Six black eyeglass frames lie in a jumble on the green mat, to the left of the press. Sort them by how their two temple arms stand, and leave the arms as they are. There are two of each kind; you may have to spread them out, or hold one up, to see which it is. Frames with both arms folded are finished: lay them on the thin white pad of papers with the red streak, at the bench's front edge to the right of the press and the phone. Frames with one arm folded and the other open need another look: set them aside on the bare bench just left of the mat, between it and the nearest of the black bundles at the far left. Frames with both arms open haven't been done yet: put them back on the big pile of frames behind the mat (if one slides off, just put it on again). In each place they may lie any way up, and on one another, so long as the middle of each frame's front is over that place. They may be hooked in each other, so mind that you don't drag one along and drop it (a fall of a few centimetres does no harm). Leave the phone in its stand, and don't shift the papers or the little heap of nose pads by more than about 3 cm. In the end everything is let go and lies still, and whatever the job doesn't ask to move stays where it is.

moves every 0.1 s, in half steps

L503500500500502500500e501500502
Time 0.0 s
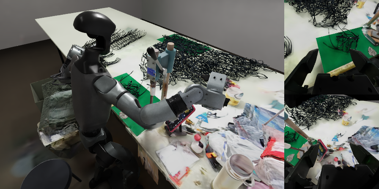C541 R563607368531561573590507456082e507593333 L443628472578559519528494404082e395625434

L510500500503508500500e502500506
L523502499506516501500e507500512
L536502499508526501500e509500521
L547502497513536503500e515500527
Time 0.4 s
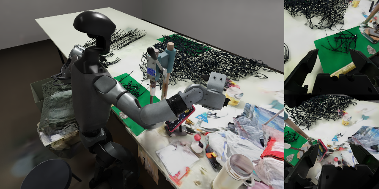C541 R563607368531561573590507456082e507593333 L446628472580558514520496402082e396626436

L556504492515544503500e516498531
L564506489520550502500e520498533
L568510485520554502500e522496536
L573510478523558502500e525494539
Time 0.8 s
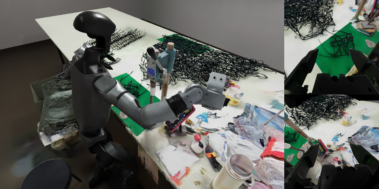C541 R563607368531561573590507456082e507593333 L459629469581558493486507401082e400625443

L572514471525560502500e528492539
L570516465527562501500e528490539
L565520462527564501500e529486538
L559522459528566503500e529482538
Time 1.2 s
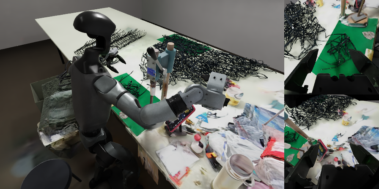C541 R563607368531561573590507456082e507593333 L470631464575561474455519413082e404624449

L551528455528564503500e528482537
L541530456527562501500e527480532
L531532456525560502500e524478529
L521534459523558502500e523476528
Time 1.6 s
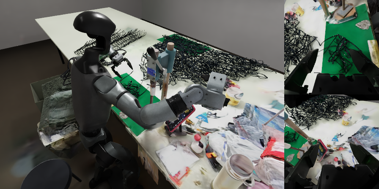C541 R563607368531561573590507456082e507593333 L478637455559568457423531444082e409620456

L512534464521554503500e520476525
L503534469518548503500e518478522
L497530474517544502500e515478518
L492526481515538503500e513480515
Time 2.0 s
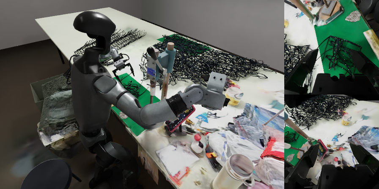C541 R563607368531561573590507456082e507593333 L478644450543574449410533472082e413616460

L490522485513532503500e511482514
L491516489510526502500e509484511
L492510494507520499500e506486508
L497504500506512498500e505492506
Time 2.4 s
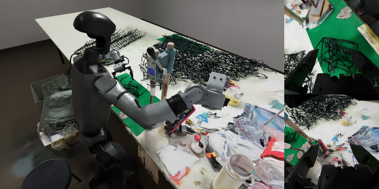C541 R563607368531561573590507456082e507593333 L475648448533578447406531487082e414613461

L501498502503506497500e503496503
L505494503
L505492503
L505490503
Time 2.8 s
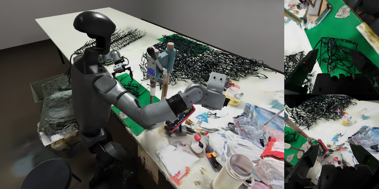C541 R563607368531561573590507456082e507593333 L475648448532578447406531488082e414613461

L507490505
L505492503
L503494503
L501496502
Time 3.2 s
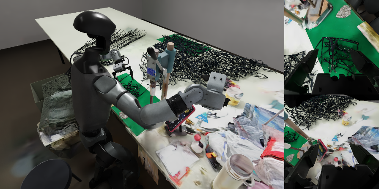C541 R563607368531561573590507456082e507593333 L475647448533579448406532489082e414613462

hold
hold
hold
L506508495494502502470
L512518490489506506470
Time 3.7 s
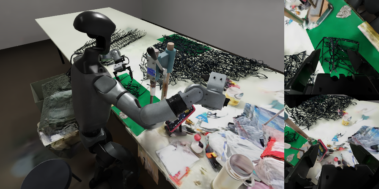C541 R563607368531561573590507456082e507593333 L477647448533578446406533490062e415613462

L511524488488506507482
L504530486491504508500e517500504
L503532485495502507500e511494507
L506530479494502505500
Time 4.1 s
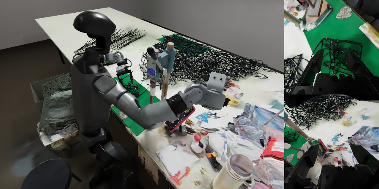C541 R563607368531561573590507456082e507593333 L478652446529576442405529490052e419615462

L506524479493502504500
L507524481
L507526484
L507522486
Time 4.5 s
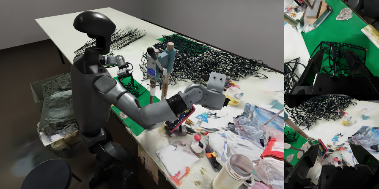C541 R563607368531561573590507456082e507593333 L479655443528575440404528490052e420617462

L505518491
L505516491e505496503
L502512493e504494505
L499508496
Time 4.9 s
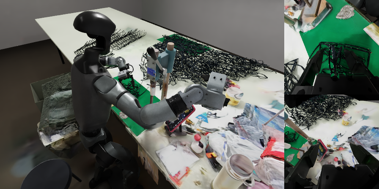C541 R563607368531561573590507456082e507593333 L480657442528576441404528491052e421617462

L499504493497500500460
L499502496497500500460
L499502496498500501462
L499502496498500501468
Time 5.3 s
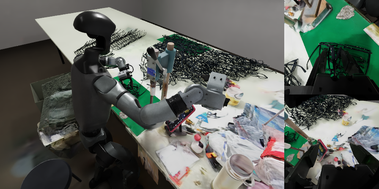C541 R563607368531561573590507456082e507593333 L480657442528576441405528491032e421617462

L499502498498500501468
L499502498498500501468
L499494498
L499484498
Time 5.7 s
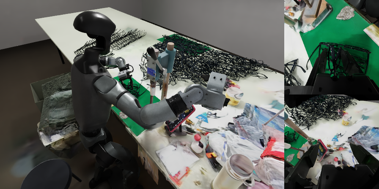C541 R563607368531561573590507456082e507593333 L480657441528575440404527490032e421616462

L500474500
L501464502
L504460502
L504470502
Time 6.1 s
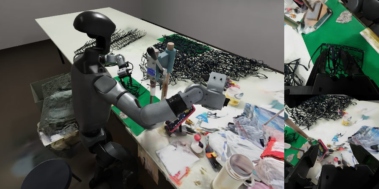C541 R563607368531561573590507456082e507593333 L479652441527575440404526490032e420614463

L506470501
L504468502
L503462503e498470510
L503460503e498468510
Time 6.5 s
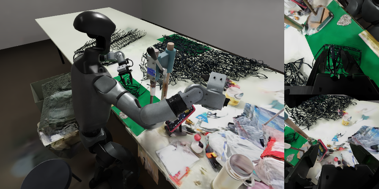C541 R563607368531561573590507456082e507593333 L480648442527575440404527490032e420611464

L502466499
L503470495
L503466497
L503462500
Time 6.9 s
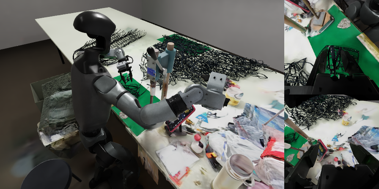C541 R563607368531561573590507456082e507593333 L480642441527575440404526490032e420607465

L501460502
L503470500
L504480502
L504490502e500486503
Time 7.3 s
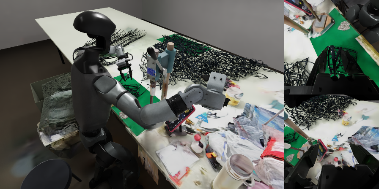C541 R563607368531561573590507456082e507593333 L480638441527575440404526490032e420605466

L504494505e500486503
L501496502
hold
L504496505
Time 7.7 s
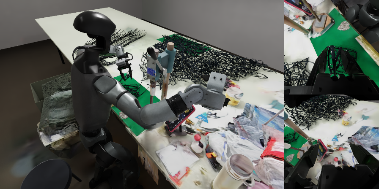C541 R563607368531561573590507456082e507593333 L479638441527575440404526490032e420604466

L505496503
L504496502
hold
hold
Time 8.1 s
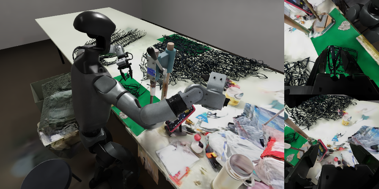C541 R563607368531561573590507456082e507593333 L480637442528575440404527490032e420604466

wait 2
L505498491496502495490e503504500
L519494461483508488490e514514501
L536482418464518475490e530530501
L547466378445524468490e546542499
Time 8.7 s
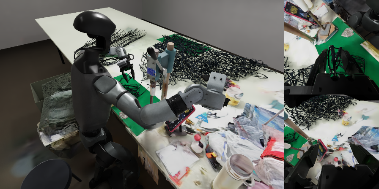C541 R563607368531561573590507456082e507593333 L485635432531563429407537492032e424607466

L545444351428528463490e557550494
L535420336417530465490e571552488
L518398337408530470490e577548480
L501384351405530480490e582542474
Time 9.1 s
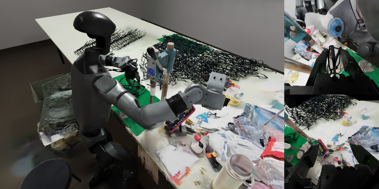C541 R563607368531561573590507456082e507593333 L492619404525512404416552485032e436616463

L488382372407530491490e581534466
L478392396418528501490e576526463
L477410423432524509490e564516465
L481434446448520512490e548510470
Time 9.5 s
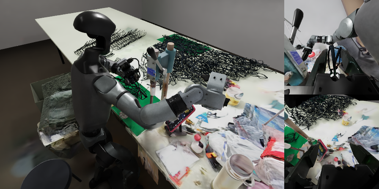C541 R563607368531561573590507456082e507593333 L489600386510465407414543474032e449620458

L485460466468514511490e532506479
L492484484485508507490e515502490
L495496494495504504490
L493498495
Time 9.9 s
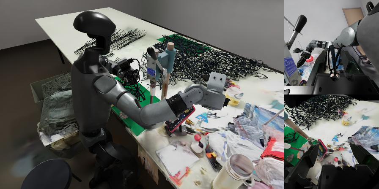C541 R563607368531561573590507456082e507593333 L489596383509456411411537473032e452621456

L493500495
L493500495
L493500495
L495500497
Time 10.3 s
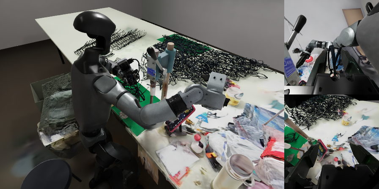C541 R563607368531561573590507456082e507593333 L488596383508456411411537474032e452621455

L496500498
L496498498
hold
hold
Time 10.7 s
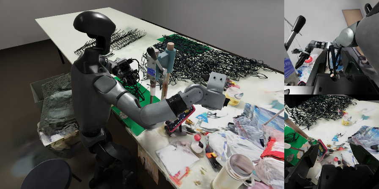C541 R563607368531561573590507456082e507593333 L488596383507455411411537474032e452621455

hold
R497502503500498500500e499502498
R491510508497490497500e497506497
R478518518498480494500e494514492
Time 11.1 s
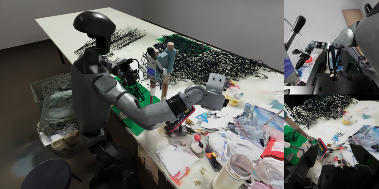C541 R562609369529562573591506459082e507594333 L488596383507455411411537474032e452621455

R466524528497468490500e490520488
R451526535498458486500e484524484
R437528540500450484500e478526479
R421528540503444482500e471528475
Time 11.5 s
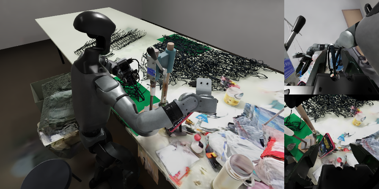C541 R553616373514564576598501481082e503598329 L488596383507455411411537474032e452621455

R408522540507440481500e464526473
R396516534512438480500e456524469
R386506529516440479500e452518467
R380498522520442481500e445512465
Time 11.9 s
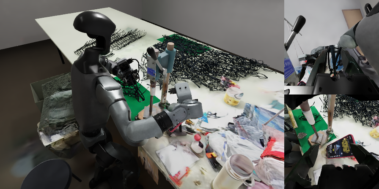C541 R534622377491560580598493516082e495602324 L488596383507455411411537474032e452621455

R379486517523446481500e442506468
R381478513525450480500e442498470
R384472508524454482500e441492473
R393468506523460484500e448488478
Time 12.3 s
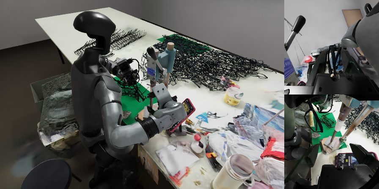C541 R513621378473552581589482542082e485601318 L488596383507455411411537474032e452621455

R407468504521466488500e452486483
R422470503518474490500e460486486
R442476502515480493500e470488491
R462482501511488494500e479492494
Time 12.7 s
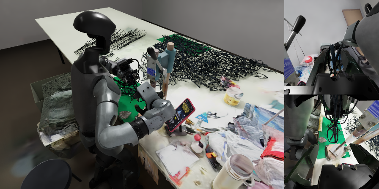C541 R501617379464548580581474553082e479599316 L488596383507455411411537474032e452621455

R483488501506494498500e490496498
R493494501
R497496500
hold
hold
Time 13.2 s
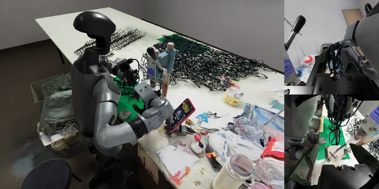C541 R499616379462547580579471555082e478599316 L488596383507455411411537474032e452621455

hold
hold
hold
hold
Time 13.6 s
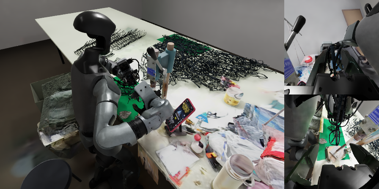C541 R499616379462546580579471554082e477599316 L488596383507455411411537474032e452621455

hold
R495508512501500502478
R489514525503502503478
R487518529501502502488
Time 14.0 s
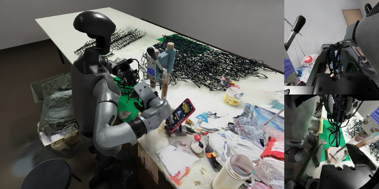C541 R498617381462545581580472553061e478599316 L488596383507455411411537474032e452621455

R489516525e507484499
R491514520e510482500
R491510518
R493508516
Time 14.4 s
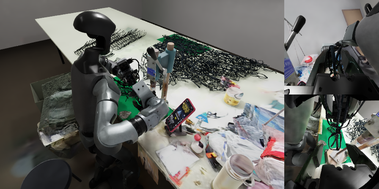C541 R497619385462544581580472552060e478597316 L488596383507455411411537474032e452621455

R492510515500498500500
R493512514
R493510514
R496508508500498500460
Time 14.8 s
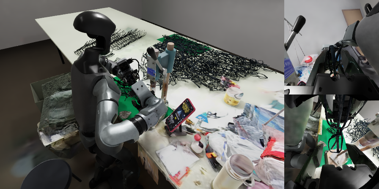C541 R495620387462544581580472553053e479597316 L488596383507455411411537474032e452621455

R498504504500498500460
R498504501499500498460
R500502500499500498464
R500502500499498498464
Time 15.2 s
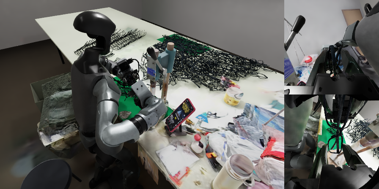C541 R495620387462544581580472553036e479597316 L488596383507456411411537474032e452621455

R500502500499498498464
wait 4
L502500499500500500540
L500500500499500498540
L500500500499500498533
L500500500500500500514
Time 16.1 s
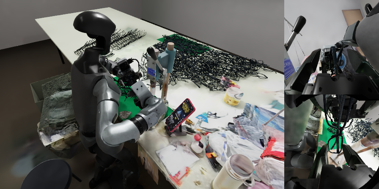C541 R495621387461545581580472554036e480597316 L488596383507455411411537474069e453621455

hold
hold
hold
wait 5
R509510498494504499490e500494500
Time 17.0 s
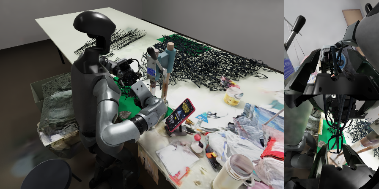C541 R495621387462544581580472553036e480596316 L488596383507455411411537474070e453621455

R534536485479516497490e506478501
R568576459455530493490e515458503
R601610427433540482490e525440508
R625630391416542471490e539432519
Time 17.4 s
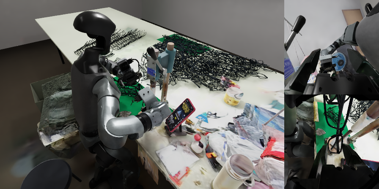C541 R507634379477568570587482546036e484589318 L488596383507455411411537474070e453621455

R640630355405536457490e551432530
R645616330401524447490e557442541
R646588325406506440490e562460550
R643560340413488439490e562478553
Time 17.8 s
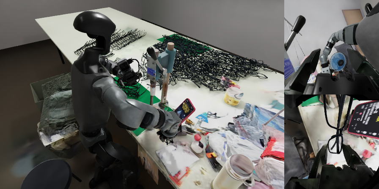C541 R529655352506598521587485546036e495579325 L488596383507455411411537474070e453621455

R630538369426474442490e556496552
R611522402441468450490e547508544
R588510434455468462490e532512533
R562500456471478475490e519510520
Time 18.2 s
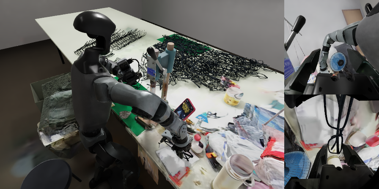C541 R545661339530595493572483568036e503580334 L488596383507455411411537474070e453621455

R532498466484490487490e506504508
R516494476491498492490
R509494482496500495490
R504496483
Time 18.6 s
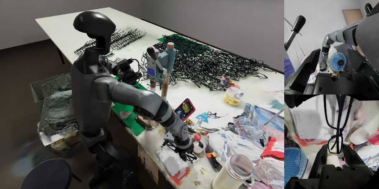C541 R548661337533594491569482570036e504580335 L488596383507455411411537474070e453621455

R504496486
R504496483495502497490
R503496485
R502496490
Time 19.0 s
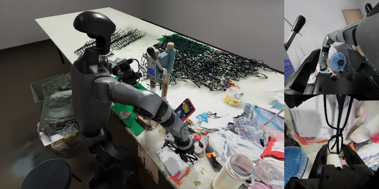C541 R548661335534593489569483570036e504580334 L488596383507455411411537474070e453621455

R499498496
hold
hold
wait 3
R500514500
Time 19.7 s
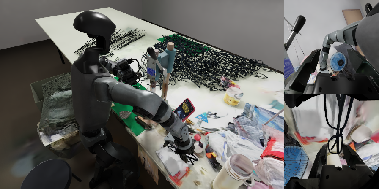C541 R548660335534593489569483570036e504580334 L488596383507455411411537474070e453621455

R500528500
R500524497500500500524
R502510496500502500524
R502502496500502500520
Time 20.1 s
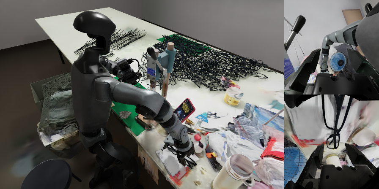C541 R549664335535593489568483571055e506582336 L488596383507455411411537474070e453621455

hold
hold
hold
hold
